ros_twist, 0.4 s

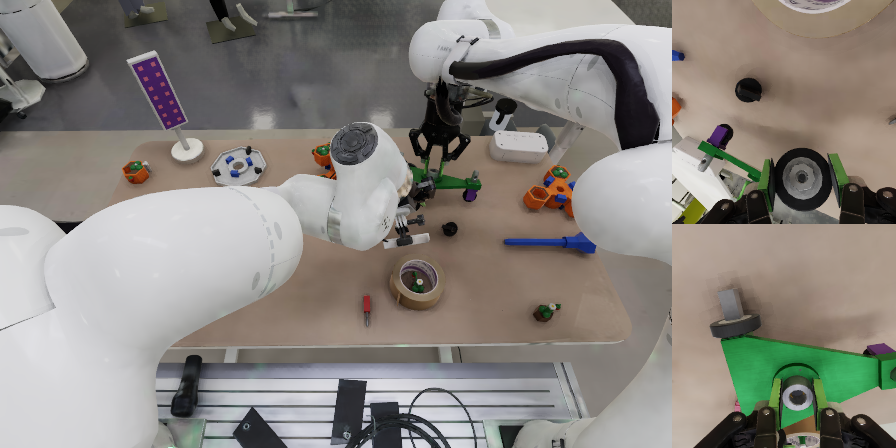R 572 -220 92, -37 2 -93, -26 -96 9, 30. L 465 -151 92, 33 -39 -86, -6 90 -44, 52. Camera -10 -1 721, 56 2 -83, 0 -100 -2

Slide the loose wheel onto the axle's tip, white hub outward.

right_twist: {linear: {x: 0.002, y: 0.000, z: 0.000}, angular: {x: 0.00, y: 0.00, z: 0.00}}
right_gripper: {position: 0.000}
left_twist: {linear: {x: 0.021, y: -0.001, z: -0.012}, angular: {x: 0.00, y: -0.02, z: 0.00}}
left_gripper: {position: 0.012}
